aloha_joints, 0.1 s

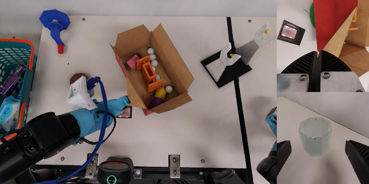R joints -62 89 -6 -15 -56 3, 201 -545 67, 62 -69 -38, -74 -67 2, 88. L joints -54 73 -55 3 42 -80, 215 22 162, 38 -44 -82, 32 -77 56, 0. Camera 110 -32 700, 27 1 -96, 1 -100 -1
[-0.938, 1.283, -0.961, 0.047, 0.728, -1.392, 0.00, -1.083, 1.551, -0.106, -0.262, -0.976, 0.058, 0.95]

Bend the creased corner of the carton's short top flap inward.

[-0.951, 1.251, -0.993, 0.058, 0.784, -1.406, 0.00, -1.081, 1.546, -0.107, -0.263, -0.967, 0.064, 0.95]
